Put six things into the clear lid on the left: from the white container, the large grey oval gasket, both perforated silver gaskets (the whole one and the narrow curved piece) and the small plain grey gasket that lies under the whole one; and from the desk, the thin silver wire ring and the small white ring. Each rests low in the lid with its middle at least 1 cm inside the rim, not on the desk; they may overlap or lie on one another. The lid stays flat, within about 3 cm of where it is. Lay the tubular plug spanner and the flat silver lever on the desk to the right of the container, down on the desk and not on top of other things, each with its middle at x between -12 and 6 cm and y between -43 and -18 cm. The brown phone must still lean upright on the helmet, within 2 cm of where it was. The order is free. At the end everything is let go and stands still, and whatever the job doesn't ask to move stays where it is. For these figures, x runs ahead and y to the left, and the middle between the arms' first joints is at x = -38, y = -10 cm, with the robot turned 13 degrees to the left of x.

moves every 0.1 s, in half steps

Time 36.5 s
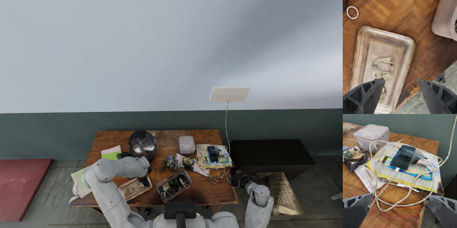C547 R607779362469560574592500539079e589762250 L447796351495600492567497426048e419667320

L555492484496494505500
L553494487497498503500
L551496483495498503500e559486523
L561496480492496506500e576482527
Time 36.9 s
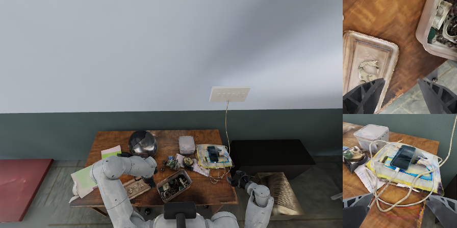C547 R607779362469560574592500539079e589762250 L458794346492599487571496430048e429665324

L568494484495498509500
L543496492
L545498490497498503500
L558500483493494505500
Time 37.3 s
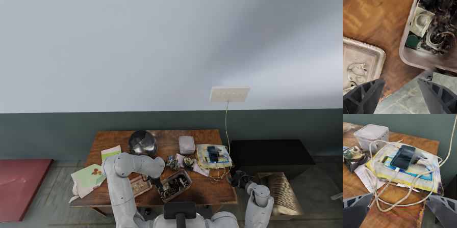C547 R607779362469560574592500539079e589762250 L467793344489598484573497432048e439664327

L572500482495496506500e589496515
L547502490e570494506
L544514495498498506500
L552524491495494506500
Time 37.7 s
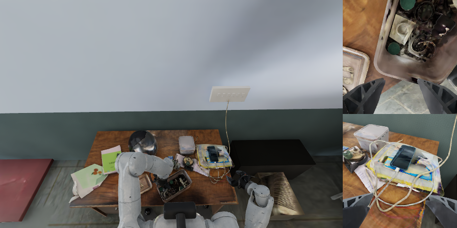C547 R607779362469560574592500539079e589762250 L478794341486597480576498435048e454663329

L556530486493496505500
L536534491
L519536495
L511532496499500502500e529524509
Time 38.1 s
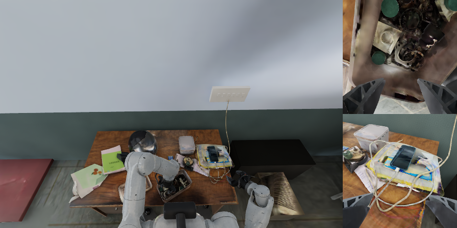C547 R607779362469560574592500539079e589762250 L486800339484596477577497436048e462669333

L508526496e526520506
L507522501
L504520501
L504516501500498500500
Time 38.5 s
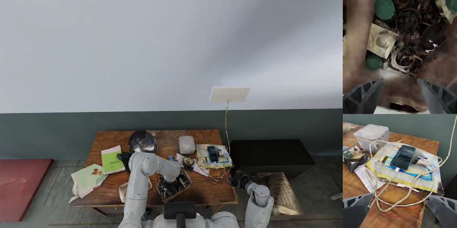C547 R607779362469560574592500539079e589762250 L488805338484596476577497436048e466673334

L504514501
L504512501
L503512500
L503512500499498502500
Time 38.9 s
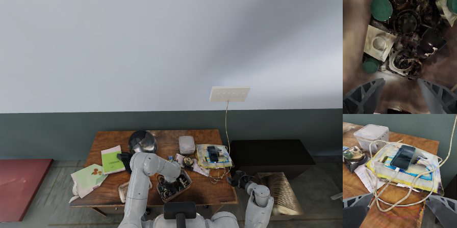C547 R607779362469560574592500539079e589762250 L489807338484596476577497436048e467674334

L502510501
L499506502
hold
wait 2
L499516502502502501500
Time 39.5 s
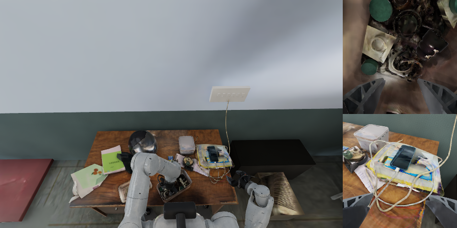C547 R607779362469560574592500539079e589762250 L489808338483596476577498437048e468676335

L497528503
L499532502500502500500
L500530503
L502526501
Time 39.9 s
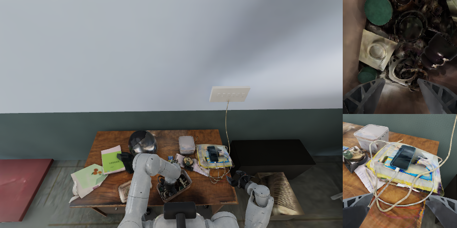C547 R607779362469560574592500539079e589762250 L489814338482595476577498436048e469681336

L502520501
L502514501
L502510501e491512505
L500506500501502498493e492508504
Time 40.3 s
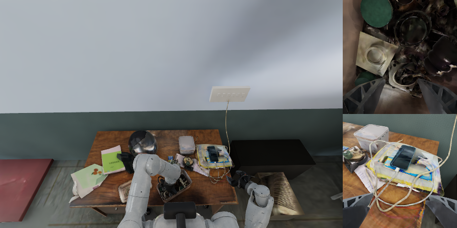C547 R607779362469560574592500539079e589762250 L488817338482596476577498436047e468683337

L503502500500502497493
L504500498498500499486
L504500498500500500486
L503500500500500500486
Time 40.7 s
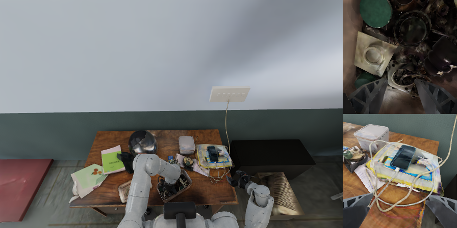C547 R607779362469560574592500539079e589762250 L488817338482596476576498435039e468683337

L503500500500500500493
L503500500500500500493
L501476498500500500493
L500452500
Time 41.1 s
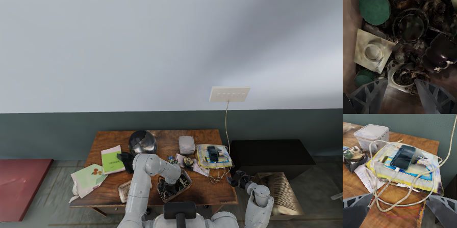C547 R607779362469560574592500539079e589762250 L488814338482595476576498435039e468681336

L491424508
L482410509
L478408511
L475412511
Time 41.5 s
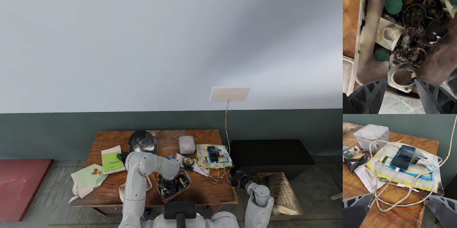C547 R607779362469560574592500539079e589762250 L484797339482595476576498435039e463669332

L485448508
L497482503
hold
hold
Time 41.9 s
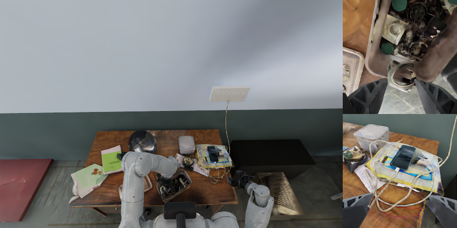C547 R607779362469560574592500539079e589762250 L483793340482595476576498435039e460664330

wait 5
L472500508500496500490
L442500517500494500490
L449502512
L450506507500494500490
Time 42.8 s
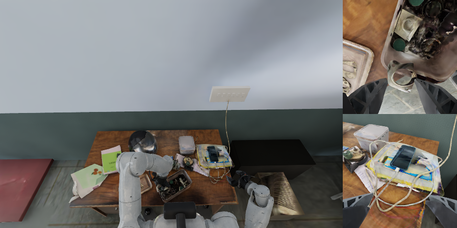C547 R607779362469560574592500539079e589762250 L475793342483596476578498437039e454664330

L439510511498494499490e476500498
L430512515499492502490e477500499
L431516521500492503490
L432524519500492500490
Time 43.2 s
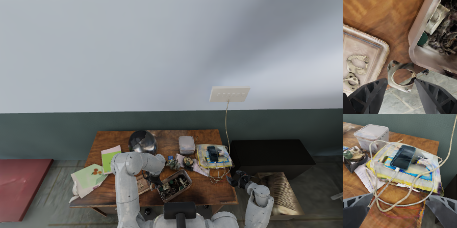C547 R607779362469560574592500539079e589762250 L462796345484596475580498440039e448665330

L430530515500490500490
L454520508500492500490e496510505
L455524510499494502490e504512508
L442532514500494503490
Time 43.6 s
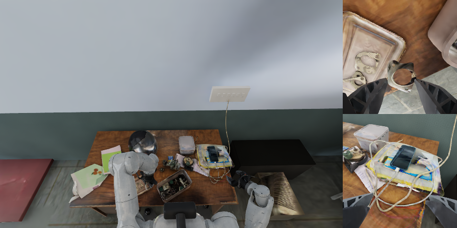C547 R607779362469560574592500539079e589762250 L453801348486596475583497444039e444668331

L430540515499492502490
L458526507
L461528506499494502490e497522510
L451538509500492500490e494530511
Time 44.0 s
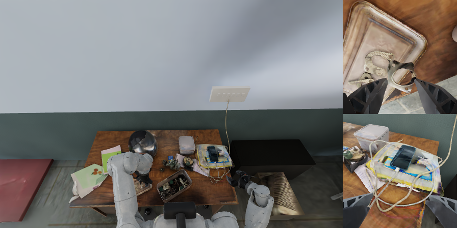C547 R607779362469560574592500539079e589762250 L444807350487596474585497448039e441674333

L445538509500494503490
L451538509500494503490
L454542508500494500490
L458544507
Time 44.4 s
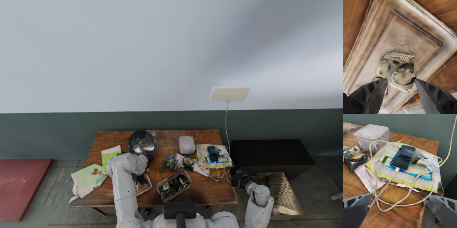C547 R607779362469560574592500539079e589762250 L435814352488596474587497451039e438680335

L469540503499496502490
L484532500
L491524498
L494514498500500500514
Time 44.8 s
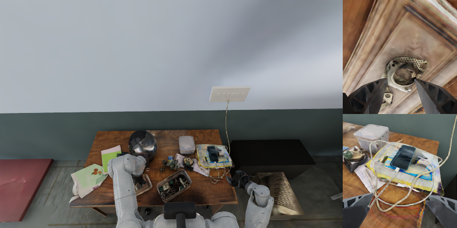C547 R607779362469560574592500539079e589762250 L432820353488596473588498452041e437685336

L496506499500500500512
L496502499499500502508e509502502
Le510500503
L496502499
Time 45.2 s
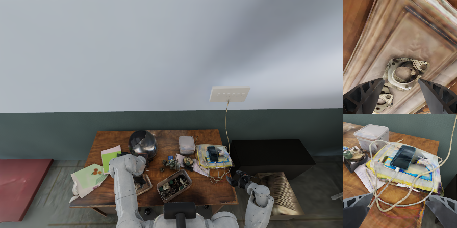C547 R607779362469560574592500539079e589762250 L432820353488596473588498452050e438685336

L496502499
L499482502
L502462504
L506444518507498498493
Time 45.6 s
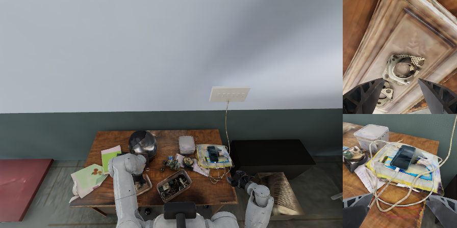C547 R607779362469560574592500539079e589762250 L433815354488596474588497452049e438681335

L511436527514496496493
L518428538519494493486
L521424544522492492486
L521430544522494492486
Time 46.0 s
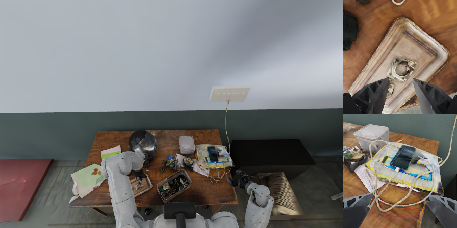C547 R607779362469560574592500539079e589762250 L436803360493599484589499455033e436670330

L521438541519496493486
L512464523511496496487
L504486508503498500492
hold
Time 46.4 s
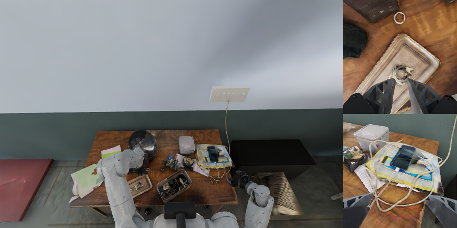C547 R607779362469560574592500539079e589762250 L439795365497600493590500457016e435664326

hold
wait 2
L512508526514492496500
L527512551525486492500
L533526554527484489500
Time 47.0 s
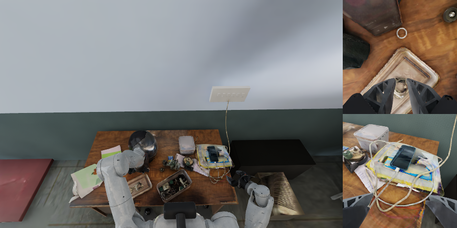C547 R607779362469560574592500539079e589762250 L441796371499600502593501462016e434665326

L533538551527482489500
L518530525515488494500
L517532520515490494500
L518538531522488492500
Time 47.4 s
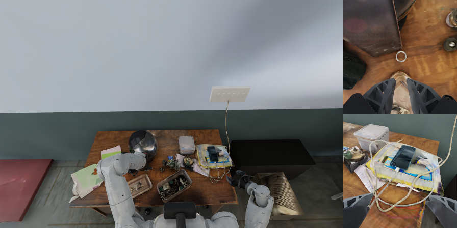C547 R607779362469560574592500539079e589762250 L447803381505598521596501473016e432670329

L516538518515490494500
L513532513508494496500
L512526517505496497500
L508524515
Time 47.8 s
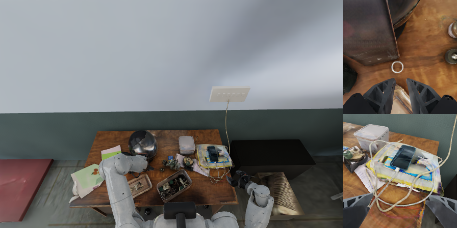C547 R607779362469560574592500539079e589762250 L449808384507596527597500477016e432676331

L507520514503498500500
L505516512
L504514508503498500500
L504512508
